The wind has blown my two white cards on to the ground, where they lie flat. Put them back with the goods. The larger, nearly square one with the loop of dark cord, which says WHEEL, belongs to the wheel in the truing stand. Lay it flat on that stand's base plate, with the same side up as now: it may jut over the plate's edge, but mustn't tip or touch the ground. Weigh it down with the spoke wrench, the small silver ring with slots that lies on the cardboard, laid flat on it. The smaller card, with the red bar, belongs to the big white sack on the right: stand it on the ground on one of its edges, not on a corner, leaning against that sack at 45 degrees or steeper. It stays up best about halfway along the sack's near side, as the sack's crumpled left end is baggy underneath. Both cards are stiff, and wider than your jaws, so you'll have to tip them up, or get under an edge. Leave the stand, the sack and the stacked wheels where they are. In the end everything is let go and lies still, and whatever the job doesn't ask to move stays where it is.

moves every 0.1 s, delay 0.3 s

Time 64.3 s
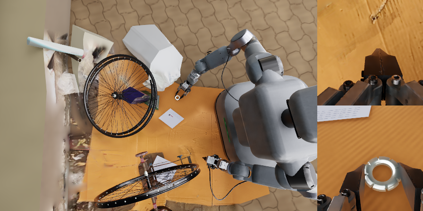C580 R536885333446556438425500566036e624766386 L577864226451586517533500594000e695762200

hold
R501495500
R501489500
R497471490
R492456478
R489464465498497502490
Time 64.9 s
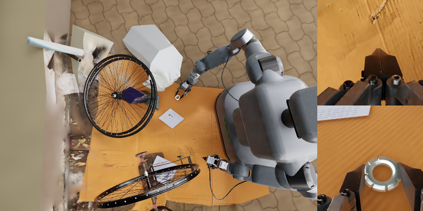C580 R537885333446558438425500566036e625764388 L577864226451586517533500594000e695762200

R490480458498495502490e502505496
R491489463499496501490e501510492
R490491464498497501490
R488493463499496502490
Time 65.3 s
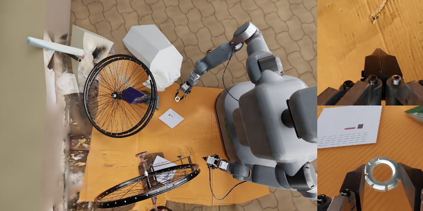C580 R535875328447558439424500565036e626758393 L577864226451586517533500594000e695762200

R490495462499496501490
R490495462498496501490
R489495461498496501490
R491496462499496501490
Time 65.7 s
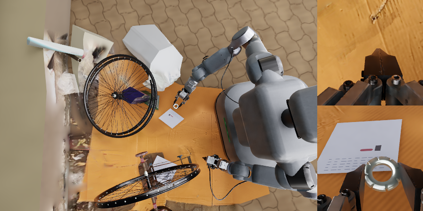C580 R531873312451558436420500561036e625764388 L577864226451586517533500594000e695762200

R491495462499495501490
R490495461499495501490
R489495463499496501490e492516482
R491496463499496500490e493516481
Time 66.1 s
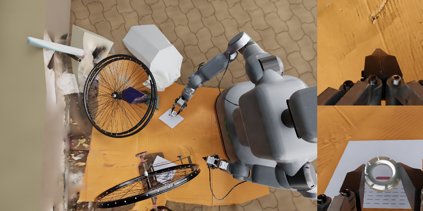C580 R528873298454558433417500556036e621769383 L577864226451586517533500594000e695762200

R490496463498496500490
R489495465498496501490
R491497465499496501490
R492498464500496501490
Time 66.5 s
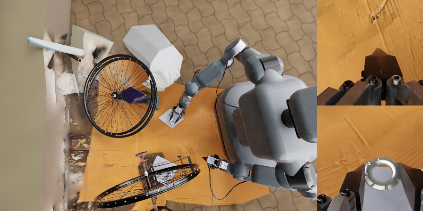C580 R525873284458558430414500551036e618775377 L577864226451586517533500594000e695762200

R491497464499496500490
R491497464499496500490
R490497464499496501490
R492497464499496501490
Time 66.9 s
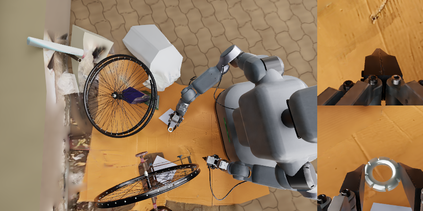C580 R521873270462558428411500546036e612780369 L577864226451586517533500594000e695762200

R492498465500496500490
R491498464499496500490
R491496464499496501490e487509474
R492498466500496500490e486508474
